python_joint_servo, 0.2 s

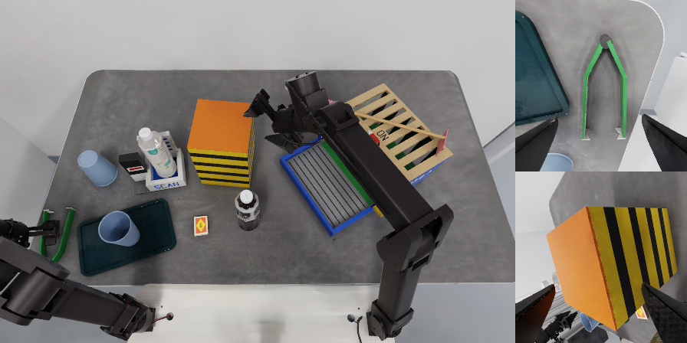R joints 30 113 114 -46 -25 63, 431 16 252, 32 68 -66, -28 -60 -75, 88. L joints 60 98 72 -55 9 -126, 189 582 88, 16 4 -99, -12 99 2, 87. Camera 2 8 893, 43 1 -90, 2 -100 0
right.servo_j([0.529, 1.974, 1.981, -0.808, -0.432, 1.100])
right.gripper.move(0.088)
left.servo_j([1.054, 1.709, 1.253, -0.963, 0.149, -2.204])
left.gripper.move(0.087)

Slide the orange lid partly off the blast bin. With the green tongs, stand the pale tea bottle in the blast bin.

right.servo_j([0.530, 1.983, 1.978, -0.808, -0.432, 1.104])
left.servo_j([1.052, 1.718, 1.246, -0.979, 0.146, -2.205])
left.gripper.move(0.089)
